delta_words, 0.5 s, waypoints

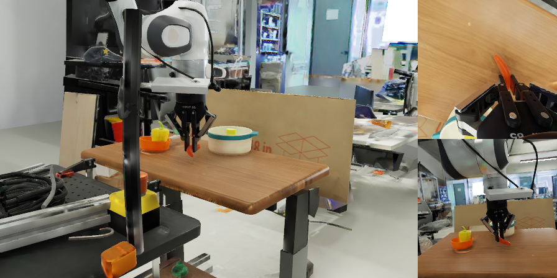R -45 238 946, 0 100 0, -96 0 29, 14. Camera 273, 0 23 97, 100 0 0

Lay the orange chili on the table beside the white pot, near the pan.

R left 3 down 17 away 7 tipaway 0 close 13
